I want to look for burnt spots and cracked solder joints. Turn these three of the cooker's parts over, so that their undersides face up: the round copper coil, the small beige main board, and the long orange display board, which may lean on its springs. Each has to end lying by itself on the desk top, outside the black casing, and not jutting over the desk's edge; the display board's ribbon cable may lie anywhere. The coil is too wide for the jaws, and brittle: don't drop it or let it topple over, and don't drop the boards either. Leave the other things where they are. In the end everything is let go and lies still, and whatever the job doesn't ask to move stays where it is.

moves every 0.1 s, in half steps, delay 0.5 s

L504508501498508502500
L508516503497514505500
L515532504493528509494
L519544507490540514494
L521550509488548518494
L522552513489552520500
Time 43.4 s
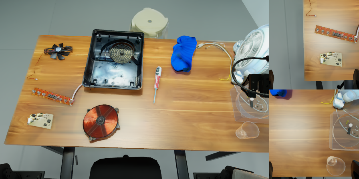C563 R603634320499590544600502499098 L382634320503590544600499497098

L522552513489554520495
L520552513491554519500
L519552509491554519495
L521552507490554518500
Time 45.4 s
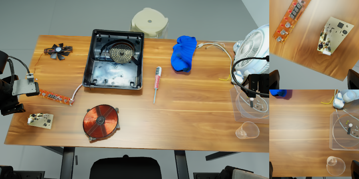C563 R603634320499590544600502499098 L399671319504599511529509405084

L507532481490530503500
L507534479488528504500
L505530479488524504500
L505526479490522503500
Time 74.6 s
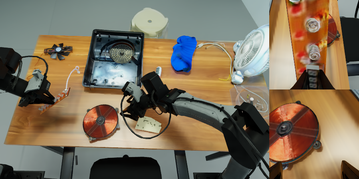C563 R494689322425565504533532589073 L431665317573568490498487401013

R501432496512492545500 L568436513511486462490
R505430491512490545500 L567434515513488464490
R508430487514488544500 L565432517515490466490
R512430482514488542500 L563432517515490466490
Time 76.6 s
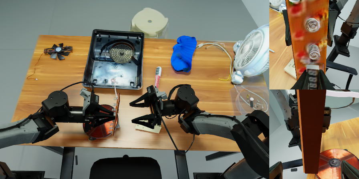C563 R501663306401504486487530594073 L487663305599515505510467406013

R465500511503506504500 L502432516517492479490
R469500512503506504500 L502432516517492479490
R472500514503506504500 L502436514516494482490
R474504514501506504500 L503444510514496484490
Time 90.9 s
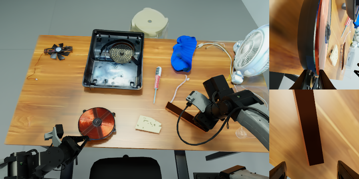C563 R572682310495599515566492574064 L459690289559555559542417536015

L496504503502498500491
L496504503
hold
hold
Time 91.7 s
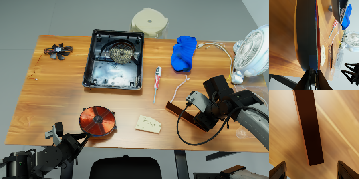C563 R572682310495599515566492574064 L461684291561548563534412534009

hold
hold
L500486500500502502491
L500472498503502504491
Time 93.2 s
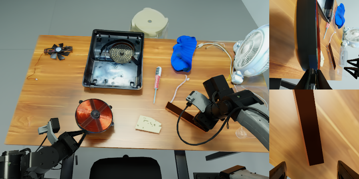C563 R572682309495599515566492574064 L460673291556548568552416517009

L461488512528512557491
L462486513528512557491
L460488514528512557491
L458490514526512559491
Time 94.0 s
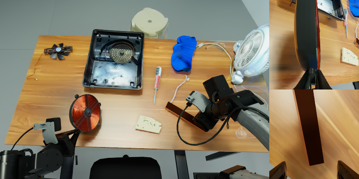C563 R572682309495599515566492574064 L452673293540555574587453488009

L452490517524510559491
L452490517525510561491
L450490517525510561491
L448492519523510563491
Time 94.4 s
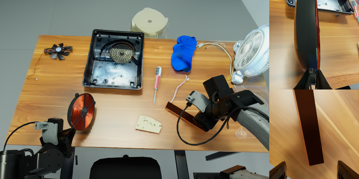C563 R572682309495599515566492574064 L448673294533556576594474478009

L446494520523508563491
L444496520521508566491
L442498520521506566491
L440500521522506568491
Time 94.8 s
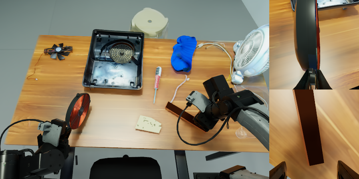C563 R572682309495599515566492574064 L444674295526556579595499468009

L440502521520506568491
L438506519520504570491
L436510519518504572491
L436512517518504572491
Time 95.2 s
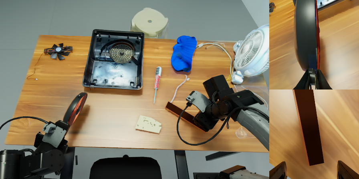C563 R572682309495599515566492574064 L440674296519554582588528461009

L436510517516502572491
L438510517516502572491
L440510517516502572491
L440512517514502571491
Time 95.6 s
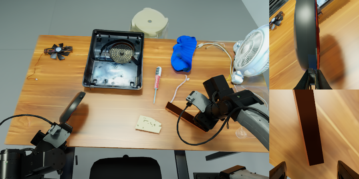C563 R572682309495599515566492574064 L436675298511552585575552458009

L442512516514500571491
L444518518514500571491
L446524516514500571491
L450530515513500563491
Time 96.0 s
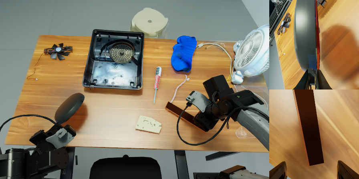C563 R572682309495599515566492574064 L432678300502549587555572458009

L456530514512498555491
L463524513512496541491
L467518511512496529491
L470518502507496521491
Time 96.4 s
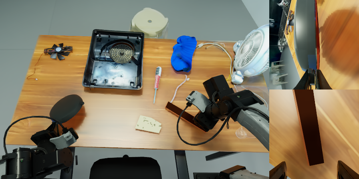C563 R572682309495599515566492574064 L427683301492547588529586457009

L469522496504496518491
L472526490503494518491
L471532484500496516491
L471536480496496515491
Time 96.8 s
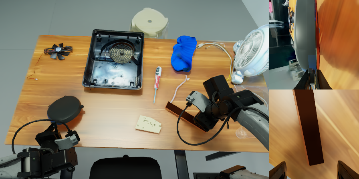C563 R572682309495599515566492574064 L425688303486542590514590460009

L471540478494496513491
L470546476490496514491
L470550476488496514491
L469546478484496512491
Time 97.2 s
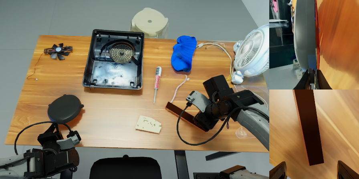C563 R572682309495599515566492574064 L425690303484537591512593464009

L469546478482496513491
L471548478480496513491
L471552478478498515491
L470554476476498515491
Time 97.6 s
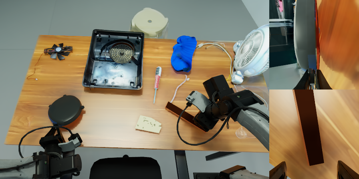C563 R572682309495599515566492574064 L426693302483531594511595470009

L470556476474498516491
L470556476474498514491
L470554476472496514491
L471552478469496512491
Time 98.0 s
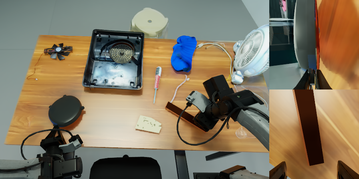C563 R572682309495599515566492574064 L426694302483528594513596473009

L471550478468496515491
L471550478468496515491
L471550478468496515491
L471550478468496515491
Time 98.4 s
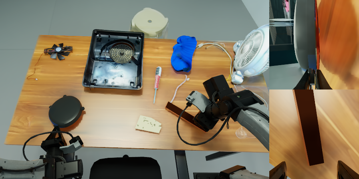C563 R572682309495599515566492574064 L426695301483526595512596476009

L471548480468498515491
L471546480466498517491
L471546480466498517491
L473546482468498515491
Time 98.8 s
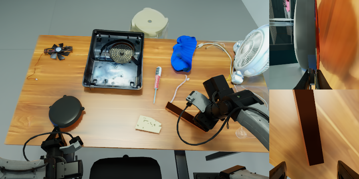C563 R572682309495599515566492574064 L426695301483525595513596477009

L475544483469496512491
L478542485471496510491
L482540484473496508491
L486536486476498503491
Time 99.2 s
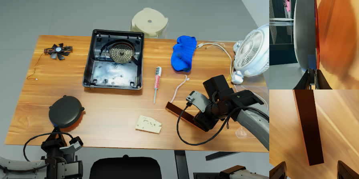C563 R572682309495599515566492574064 L426696301483525595512596477009

L488532488478498501491
L492528489482498501490
L499522492486498498490
L501518494488498498490
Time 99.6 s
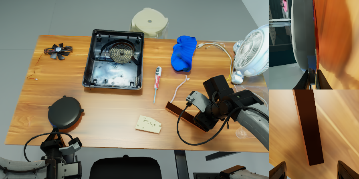C563 R572682309495599515566492574064 L424697300482528594507596473010

L503516495489498495490
L503514495489498495490
L503514495491498495490
L503514495491498495490
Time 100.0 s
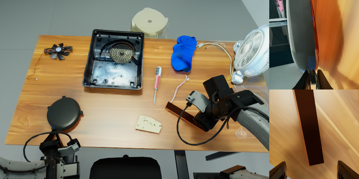C563 R572682309495599515566492574064 L423699299481532593505595469011

L503514495491498495490
L503514495492498497490
L503514495492498497490
L503514495492498497490
L503512495492498497490
L503512495491498495490
L501512496491498495490
L501512496492500497490
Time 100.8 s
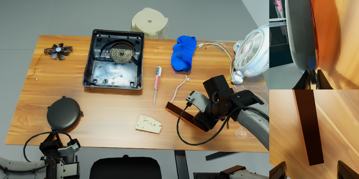C563 R572682309495599515566492574064 L422700299481533593505594468011

L501512496492500497490
L501512496492500497490
L501512496493500495490
L501510496493500495490
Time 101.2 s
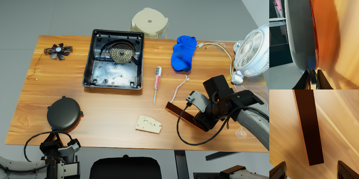C563 R572682309495599515566492574064 L423700299481533592505594467011

L501510496494498497490
L501510496494500497490
L502506498495500497505
L500502498498500498500
L500502498498500498514
L500492502
L501478508515502504500
L501482508513502504495
L502482502513502504495
L503480495515502504500
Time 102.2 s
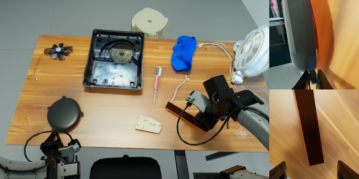C563 R572682309495599515566492574064 L423703297480542589508591459015

L506474483517502504500
L506470473517504504500
L507454467514510502500
L509438464512512498500
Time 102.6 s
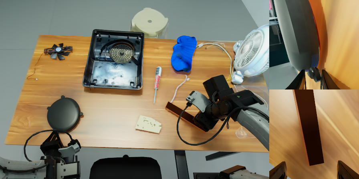C563 R572682309495599515566492574064 L423703298480542589508591459017

L509414477512518496500
L513390492516524496500
L516372512524532497500
L515366522529538502500
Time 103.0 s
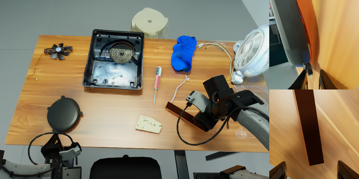C563 R572682309495599515566492574064 L423703294479542588506591458017

L512378529533536507500
L508388531538532511500
L509408533542524512500
L511418535544518510500
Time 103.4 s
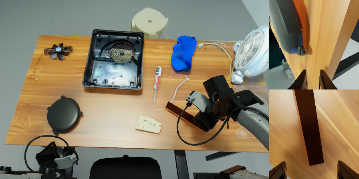C563 R572682309495599515566492574064 L423699286484555582510583446017

L515424534545514506500
L517426536546512500500
L519426536546510496500
L519426536546510496500
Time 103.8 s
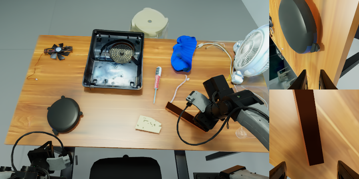C563 R572682309495599515566492574064 L423690285495561579505579439017

L519426536546508494500
L517432534546508496500
L513440533542506496500
L510448531540506496500
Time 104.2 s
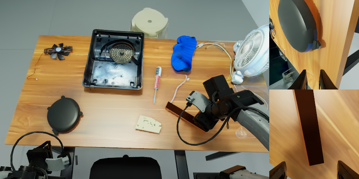C563 R572682309495599515566492574064 L423690284495561579500579439017

L510454529536504495500
L510460525530504496500
L507466521526502496500
L506472517522502497500
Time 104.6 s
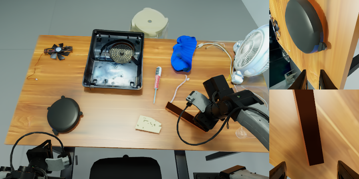C563 R572682309495599515566492574064 L424687285497557582499582443017

L506478513518502497500
L505484509512502498500
L503488506508502499500
L503494504
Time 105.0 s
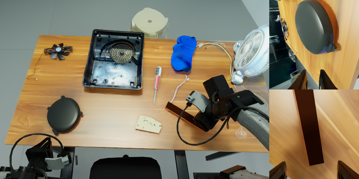C563 R572682309495599515566492574064 L424684287498551586499586449017

hold
hold
hold
hold
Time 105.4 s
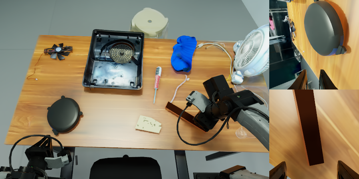C563 R572682309495599515566492574064 L425682289499545589499589455017

hold
L498504498
L498504498
L498504498
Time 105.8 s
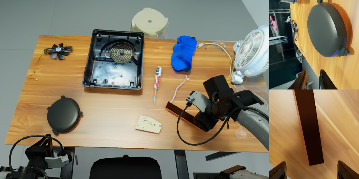C563 R572682309495599515566492574064 L425681289500544590500590456017

L498504498
L498504498
L498504498
L498504498
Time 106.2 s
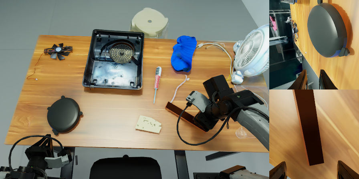C563 R572682309495599515566492574064 L426681289500544590499590456017

L496504499
L496502501
L496502501
hold
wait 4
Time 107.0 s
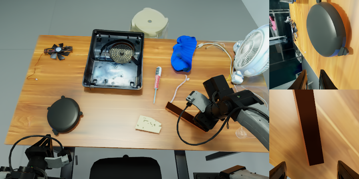C563 R572682309495599515566492574064 L425681289500544590499590456017

done
